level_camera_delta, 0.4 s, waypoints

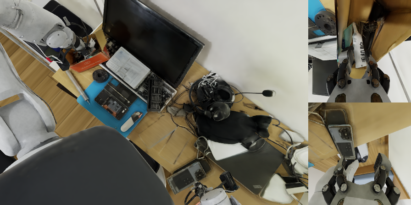R 188 918 -177, 0 100 0, 47 0 -89, 88. L -301 909 446, 23 96 18, -63 0 77, 31. Camera 1010, 0 98 21, 100 0 0

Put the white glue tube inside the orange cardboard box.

R500500500500500500501 L500501500500500500515
